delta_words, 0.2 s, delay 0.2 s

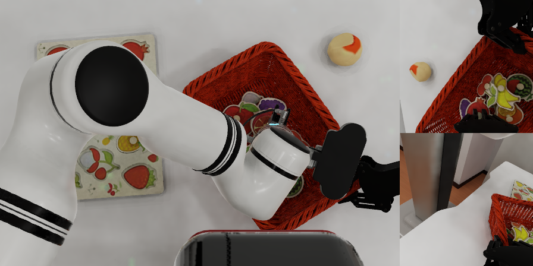R 214 771 34, -72 67 -19, -50 -31 81, 14. L 109 798 144, 9 94 34, -32 35 -88, 11. Camera 851, -2 99 17, 100 2 0

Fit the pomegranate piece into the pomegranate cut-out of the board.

R right 0 tipaway 0 close 4 L left 26 up 60 away 18 tipnear 2 ccw 8 tipright 5 close 11
